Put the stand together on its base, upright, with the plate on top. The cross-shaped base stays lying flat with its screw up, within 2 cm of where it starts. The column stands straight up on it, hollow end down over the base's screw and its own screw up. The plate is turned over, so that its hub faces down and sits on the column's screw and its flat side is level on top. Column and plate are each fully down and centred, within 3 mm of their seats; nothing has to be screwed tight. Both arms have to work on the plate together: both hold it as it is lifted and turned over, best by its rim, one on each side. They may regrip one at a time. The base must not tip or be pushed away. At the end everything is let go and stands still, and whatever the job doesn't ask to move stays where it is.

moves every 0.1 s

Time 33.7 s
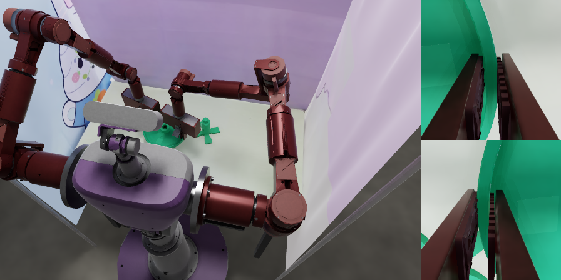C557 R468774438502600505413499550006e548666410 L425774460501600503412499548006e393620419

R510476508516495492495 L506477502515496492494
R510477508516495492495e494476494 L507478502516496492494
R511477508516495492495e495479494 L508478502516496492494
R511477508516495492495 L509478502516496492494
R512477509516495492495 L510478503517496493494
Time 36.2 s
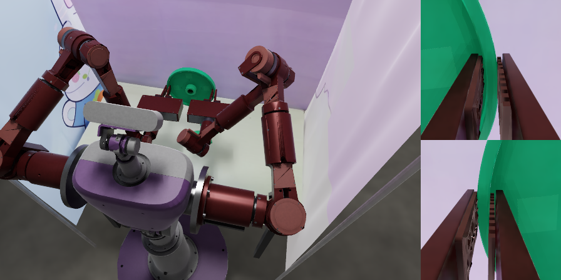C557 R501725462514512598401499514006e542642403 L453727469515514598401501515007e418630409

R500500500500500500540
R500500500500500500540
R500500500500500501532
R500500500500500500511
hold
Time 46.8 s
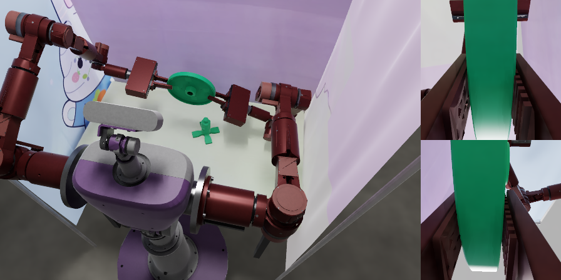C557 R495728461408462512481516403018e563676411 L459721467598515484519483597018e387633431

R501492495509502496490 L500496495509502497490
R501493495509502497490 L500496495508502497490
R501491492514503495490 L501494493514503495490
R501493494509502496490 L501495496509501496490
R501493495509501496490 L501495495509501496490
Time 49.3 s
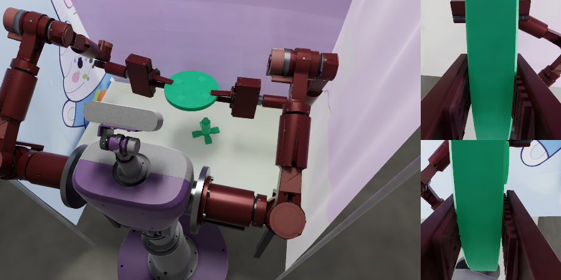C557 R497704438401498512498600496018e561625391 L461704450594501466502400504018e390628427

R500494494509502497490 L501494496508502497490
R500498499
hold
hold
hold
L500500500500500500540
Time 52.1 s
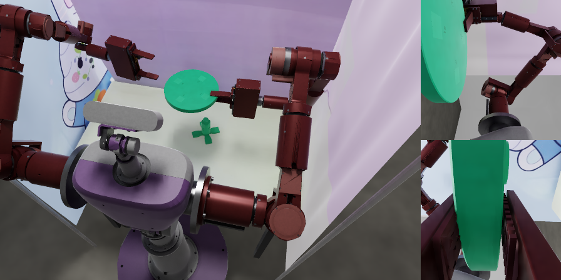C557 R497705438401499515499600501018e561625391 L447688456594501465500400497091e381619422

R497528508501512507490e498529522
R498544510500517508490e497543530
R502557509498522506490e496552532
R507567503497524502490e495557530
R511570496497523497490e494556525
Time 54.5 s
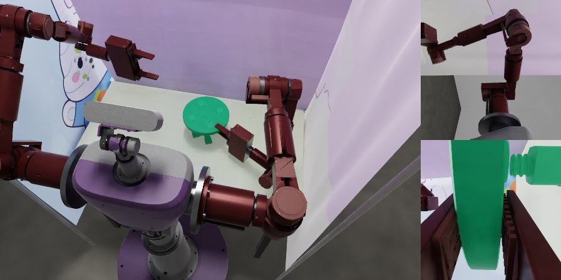C557 R503754439425500566500600500018e554667411 L447688456594501465500400497091e381619422

R499503499e498503501
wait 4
Re499501500
R501501500e495502501
Re494502501
Re496501501
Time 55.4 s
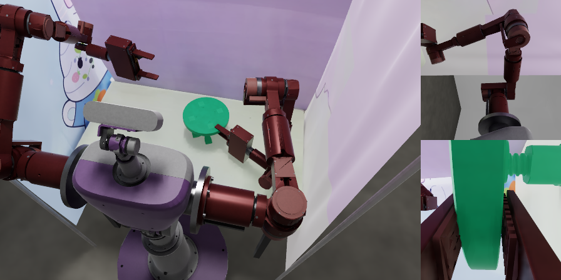C557 R503755439425500566500600500018e552668412 L447688456594501465500400497091e381619422

hold
hold
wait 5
Re499501500
R500501500e496502501
Re495502501
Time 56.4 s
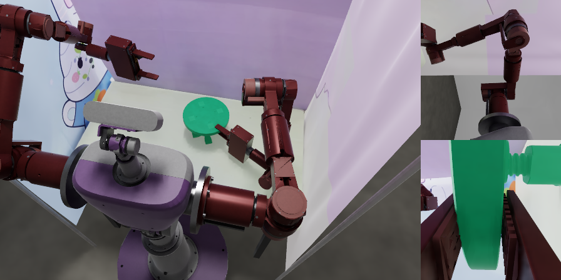C557 R503755439425500566500600500018e551668412 L447688456594501465500400497091e381619422

Re497501500
hold
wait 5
Re498501500
R500500499e495502501
R500501499e495502501
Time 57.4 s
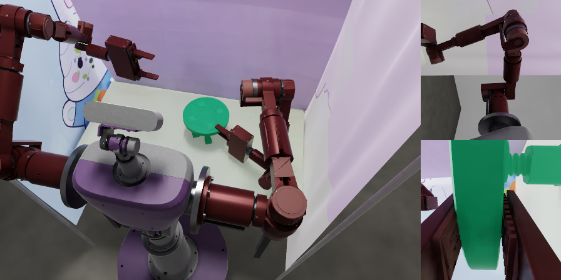C557 R503755438425499566500600500018e549669412 L447688456594501465500400497091e381619422

Re497501500
hold
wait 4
R500502500
R500503500e522500497
R500502500e528498496
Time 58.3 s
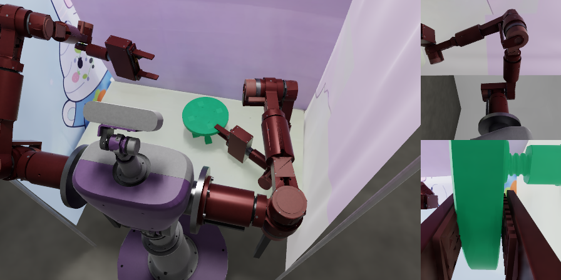C557 R503755439425498566499600501018e552669412 L447688456594501465500400497091e381619422

R500500500
R500500500
hold
hold
R500489500
R500478500
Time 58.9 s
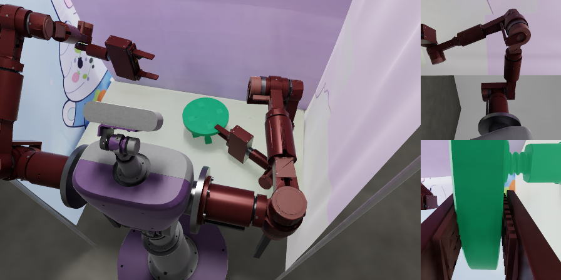C557 R503755438425500566500600500018e555667411 L447688456594501465500400497091e381619422

R500485500e509484495
R500496501e510496497
hold
hold
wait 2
R500502500e497503501
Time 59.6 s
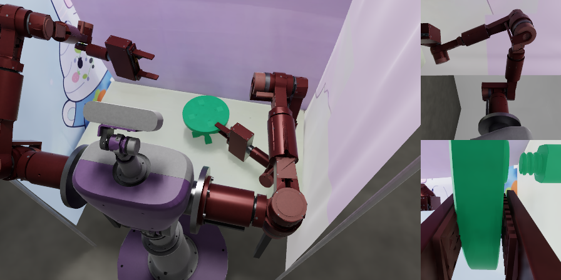C557 R503751438425500566500600500018e557663410 L447688456594501465500400497091e381619422

R500508500e491509503
R500509499500499499490e490510504
R500505499e495504502
hold
hold
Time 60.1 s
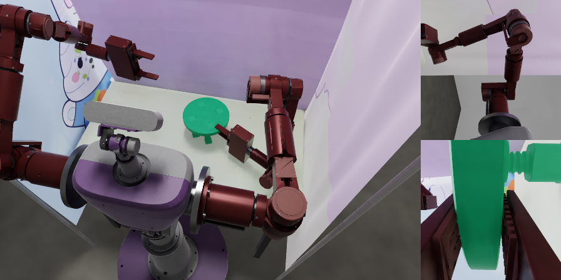C557 R503754438425501566501600499018e554666411 L447688456594501465500400497091e381619422

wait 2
R500502501e498502501
R500504502e495504501
R500504501e495504501
Re498502501
hold
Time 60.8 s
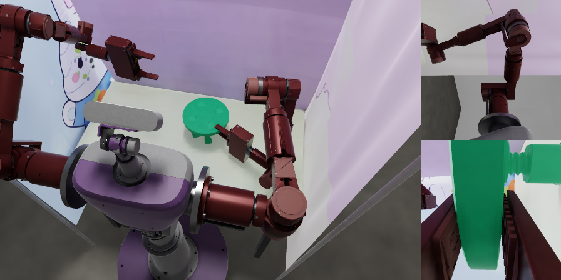C557 R503755438424501565501600500018e553667411 L447688456594501465500400497091e381619422

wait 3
Re498500500
R501501500e495501501
Re495502501
Re497501500
hold
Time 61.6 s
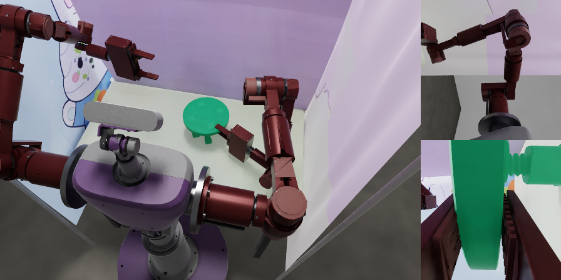C557 R503755439424500565501600500018e551667412 L447688456594501465500400497091e381619422

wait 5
Re498501500
R500501500e495502501
Re495502501
Re497501500
hold
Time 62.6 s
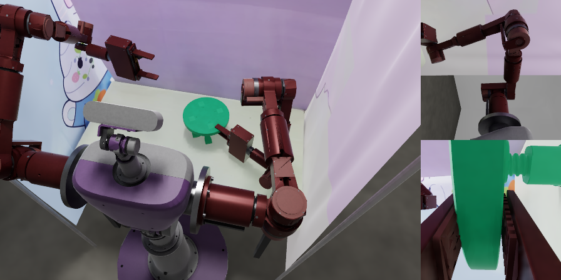C557 R503755439424500565501600500018e550668412 L447688456594501465500400497091e381619422

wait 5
Re498501500
R500501500e495502501
Re495502501
Re497501500
hold
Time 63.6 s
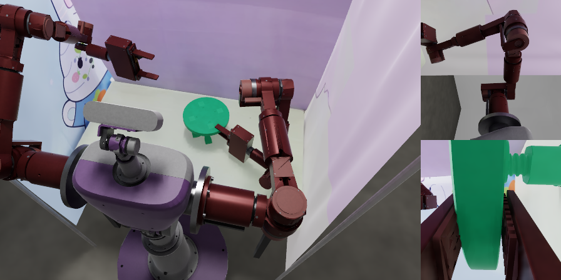C557 R503755439424500565500600501018e549668412 L447688456594501465500400497091e381619422

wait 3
R500501500
R500502499
R500502499e523499497
R500503500e528498496
R500500500
R500500500
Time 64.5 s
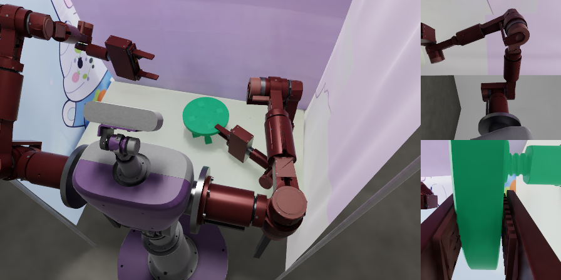C557 R503755439424499565500600501018e555667411 L447688456594501465500400497091e381619422

hold
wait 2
R500490500
R500479500
R500484500e509484495
R500495500e510495497
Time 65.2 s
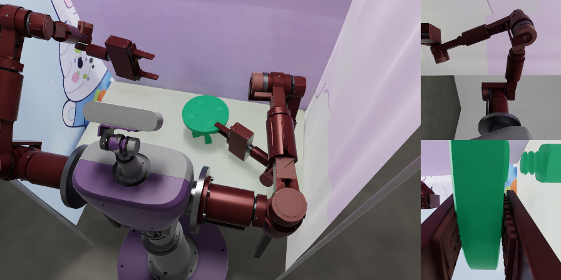C557 R503751438424501565501600500018e555662410 L447688456594501465500400497091e381619422

hold
hold
hold
R499503500e497504502
R499509500e491512504
R499510499e491513504
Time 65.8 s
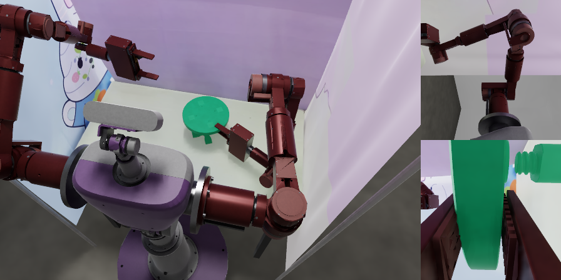C557 R503753438424501566501600500018e555664411 L447688456594501465500400497091e381619422

R499505499e495507502
hold
hold
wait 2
R500499501e498500500
R501498504e495498500
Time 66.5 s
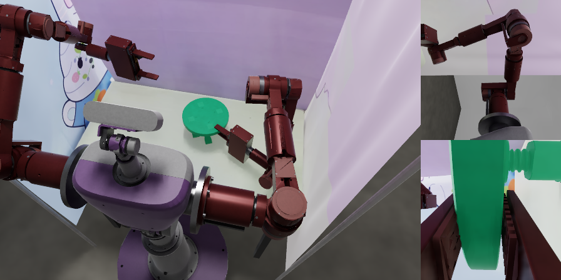C557 R503754438424501565501600499018e553666411 L447688456594501465500400497091e381619422

R501497505e495497500
R500498502e497498500
hold
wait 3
R500502500e498503501
R500507498e495508502
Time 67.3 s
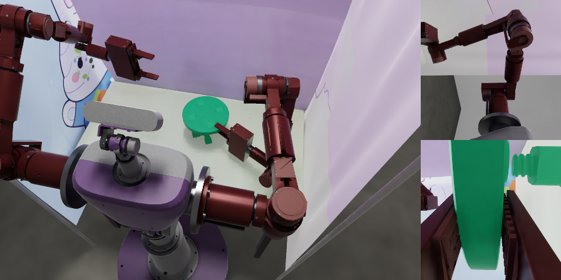C557 R503754439424501565501600500018e552665411 L447688456594501465500400497091e381619422

R500508498e495509502
R500505498e497505501
hold
hold
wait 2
Re498500500
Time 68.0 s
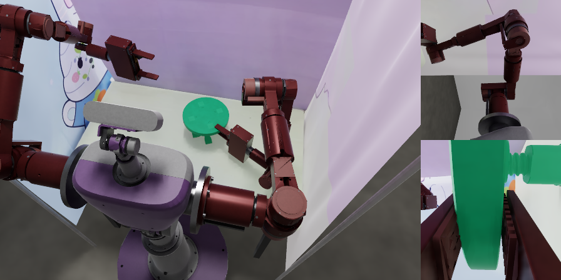C557 R503755439424500565500600500018e550668412 L447688456594501465500400497091e381619422

Re495501501
R500501500e495502501
Re497502501
hold
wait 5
Re498501500
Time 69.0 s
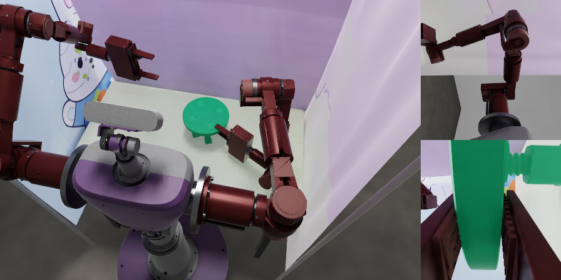C557 R503755439424500565500600501018e549668412 L447688456594501465500400497091e381619422

Re495502501
R500501500e495502501
Re497502500
hold
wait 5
Re498501500
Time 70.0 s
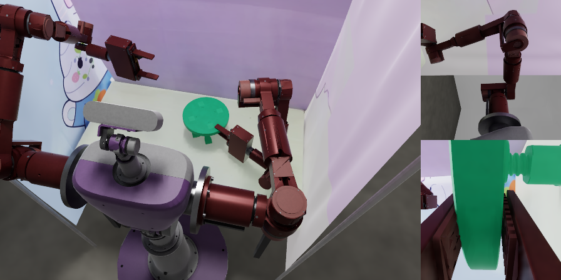C557 R503755439424500565500600501018e547669412 L447688456594501465500400497091e381619422

Re495502501
R500501500e495502501
Re498501500
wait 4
R500501500
R500502500
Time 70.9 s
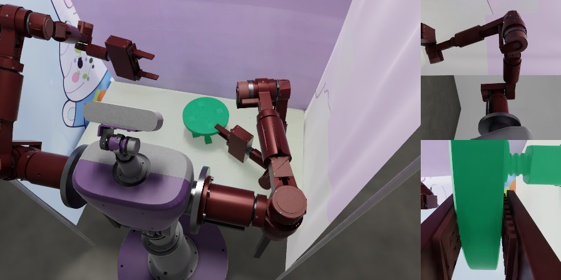C557 R503755439424499565500600501018e547669412 L447688456594501465500400497091e381619422

R500503500e523499498
R500503500e529498497
R500500500
R500500500
R500500500
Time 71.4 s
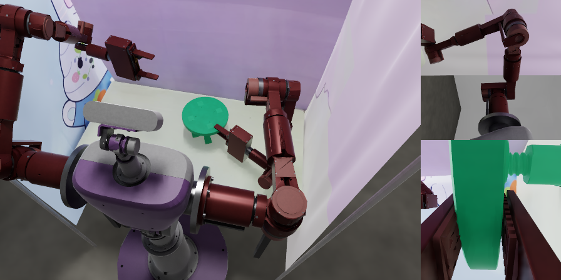C557 R502755439424499565500600502018e553669412 L447688456594501465500400497091e381619422

R501499499
R501498499
hold
hold
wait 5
Re498501500
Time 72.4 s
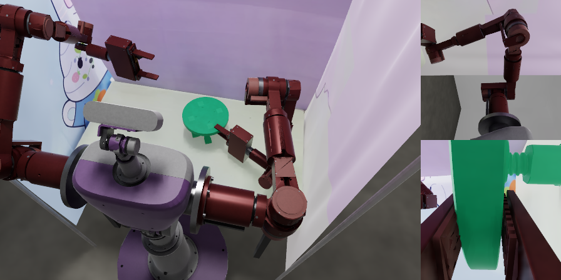C557 R503755439424499565500600501018e553668412 L447688456594501465500400497091e381619422

R500499500e494500501
R499498500e493499501
Re497500500
hold
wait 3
Re498501500
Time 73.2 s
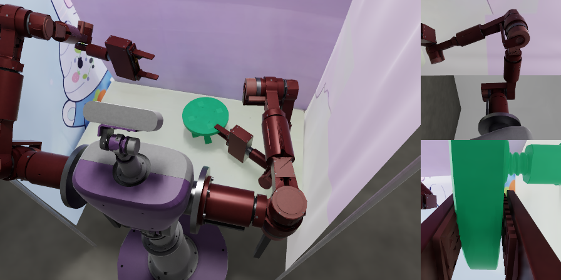C557 R503755439424500565500600501018e551668412 L447688456594501465500400497091e381619422

R499500499e495501501
R499500498e495501501
Re497500500
hold
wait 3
R500496501e498496499
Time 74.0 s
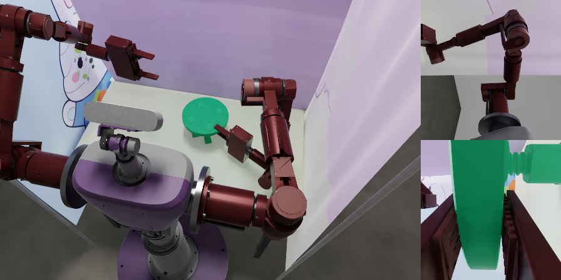C557 R503755438424500565500600501018e550668412 L447688456594501465500400497091e381619422

R501489503e496488498
R501489503e496487498
R500494501e498493499
hold
hold
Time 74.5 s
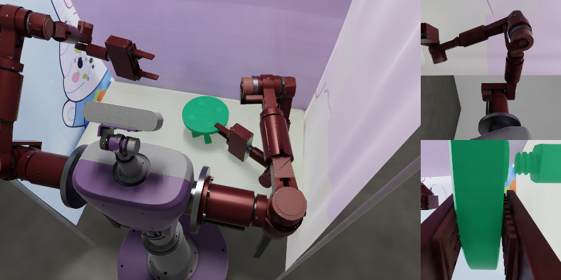C557 R503752438424501565501600500018e549665411 L447688456594501465500400497091e381619422

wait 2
R500502500e498502501
R499505500e495508502
R499506500e495510502
R499504499e498507501
hold
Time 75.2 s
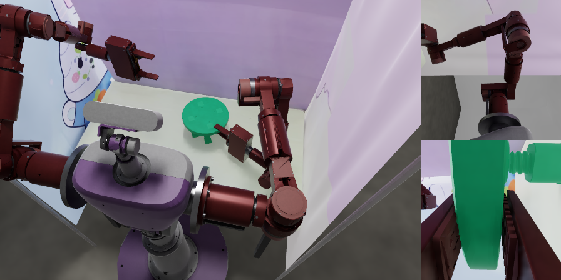C557 R503754438424501565501600500018e547667412 L447688456594501465500400497091e381619422

hold
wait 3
R500500501e500502500
Re497501500
R499500501e495500500
Re497500500
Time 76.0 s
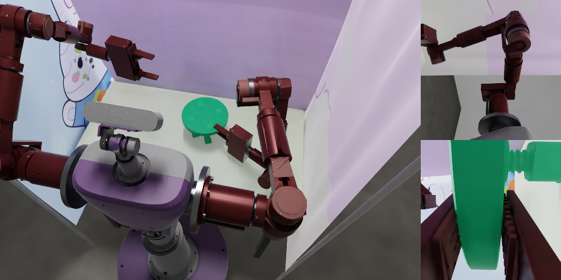C557 R502754438424501565501600500018e546667412 L447688456594501465500400497091e381619422

hold
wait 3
R501500500e499501500
R501501500e497502500
Re497502501
Re498501500
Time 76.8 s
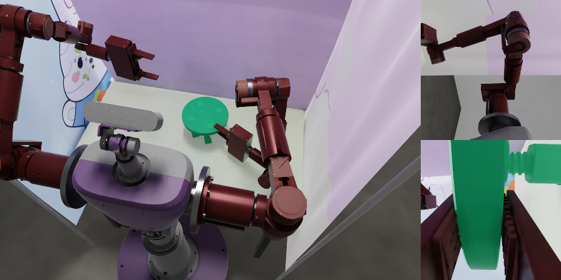C557 R502754439424501565501600500018e545667412 L447688456594501465500400497091e381619422

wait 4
R501501500e499501500
R500503500e497504501
R499503499e497504501
Re498502500
hold
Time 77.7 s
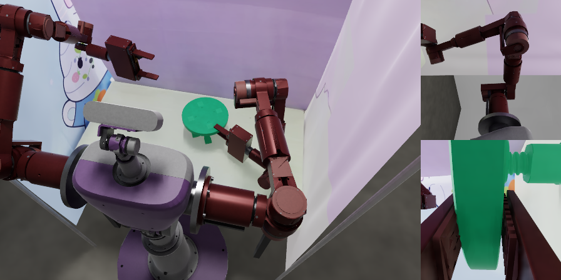C557 R502755439424500565501600500018e544668412 L447688456594501465500400497091e381619422

hold
hold
hold
R500500500e500500500
R501499500e500500500
R501498500e500500500
Re500501500
hold
hold
hold
hold
Re500501500
R500498500e498499500
R500498500e498498500
Re499499500
hold
hold
hold
hold
Re500500500
R500502500e500502500
R500502500e500502500
Re500501500
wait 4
R499501499e500501500
R499502499e500502500
Re500502500
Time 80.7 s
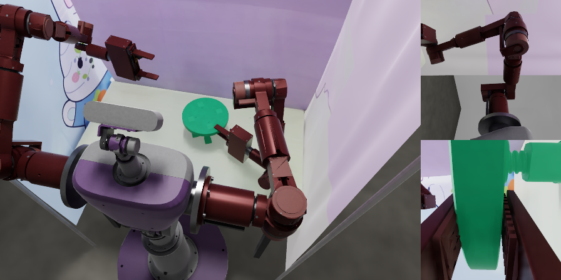C557 R503755438424501565501600500018e544669412 L447688456594501465500400497091e381619422

Re500501500
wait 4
R500501500
R500502500
R500503500e524498498
R500503500e532497497
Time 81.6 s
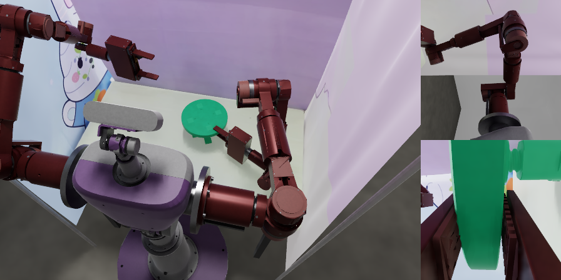C557 R502756438424501565501600500018e546669412 L447688456594501465500400497091e381619422

R502501501
R502502501
R501503500e519500497
R500503500e524500497
R501501501
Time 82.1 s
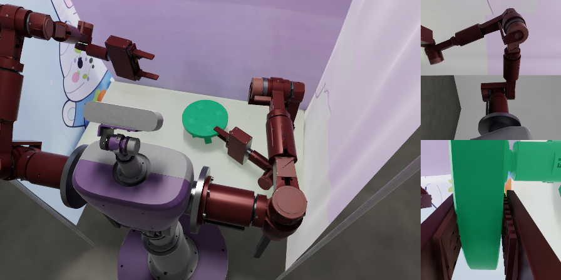C557 R502758438424501565501600499018e557669411 L447688456594501465500400497091e381619422

R501502501
R500503500
R500503500e515502497
R500502500e517501497
R502502500
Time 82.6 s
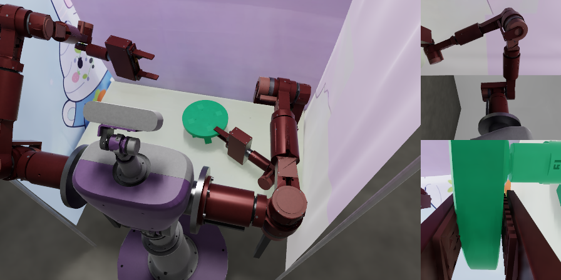C557 R502759438424501565501600500018e561670410 L447688456594501465500400497091e381619422

R501502500
R500503500
R500503500
R500503500e509502498
R500503500e510502498
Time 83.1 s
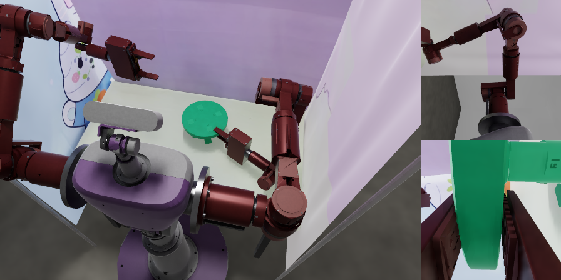C557 R502760438424501565501600500018e563671410 L447688456594501465500400497091e381619422

R501502500
R500502500
R500503500
R500503500
R501503500
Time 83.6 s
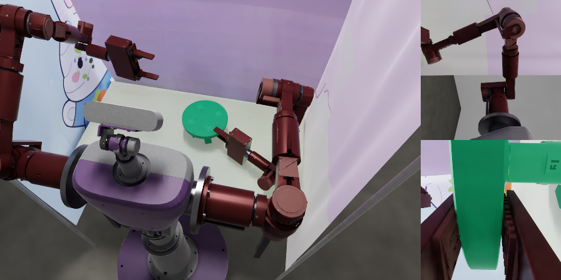C557 R502760438424500565500600501018e564672410 L447688456594501465500400497091e381619422

R500503500
R500500500
R500500500
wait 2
R500501500500500500540
R500501500500500500540
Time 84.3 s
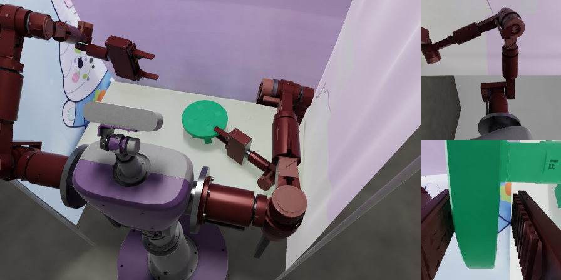C557 R502760438424500565500600501043e564672410 L447688456594501465500400497091e381619422

R500500500500500500540
R500500500500500500536
R500500500500500500525
R500500500500500500507
hold
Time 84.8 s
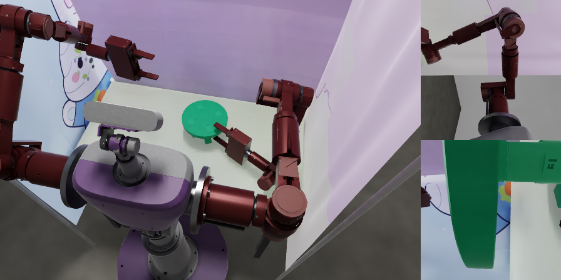C557 R502760438424500565500600501090e564671410 L447688456594501465500400497091e381619422

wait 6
R509488492
R519477483
R523472481
R522472482
R513484490
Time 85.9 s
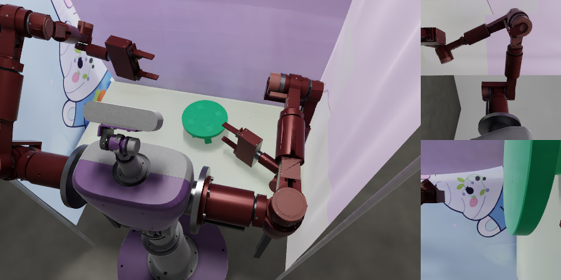C557 R511750431424500565500600500090e568663408 L447688456594501465500400497091e381619422

R504496498
hold
hold
hold
hold
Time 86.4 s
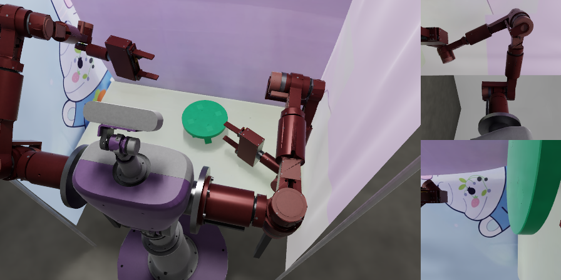C557 R512749430424500565500600501090e569662407 L447688456594501465500400497091e381619422

hold
hold
hold
hold
hold
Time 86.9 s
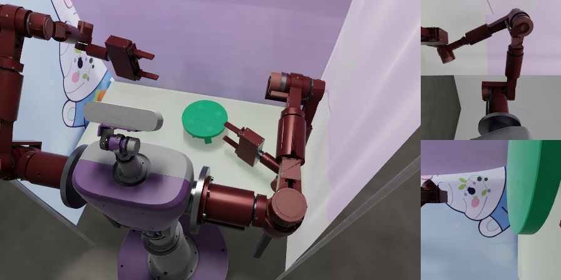C557 R512749430424500565500600501090e569662407 L447688456594501465500400497091e381619422

hold
hold
hold
hold
hold
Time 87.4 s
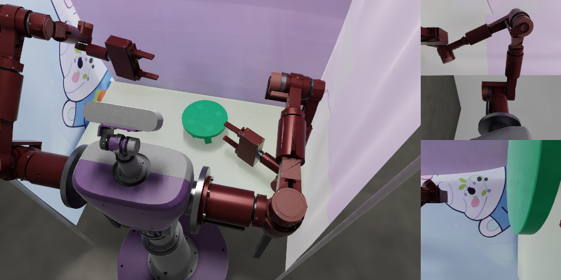C557 R512749430424500565500600501090e569662407 L447688456594501465500400497091e381619422

done
